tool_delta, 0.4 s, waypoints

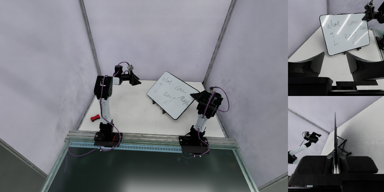R 390 711 831, -45 -2 89, 53 80 29, 5. L -44 676 984, 97 9 24, 25 -11 -96, 74. Camera 894, 0 66 75, 100 0 0

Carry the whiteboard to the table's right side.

R531520477475536498495 L527504493505506510499
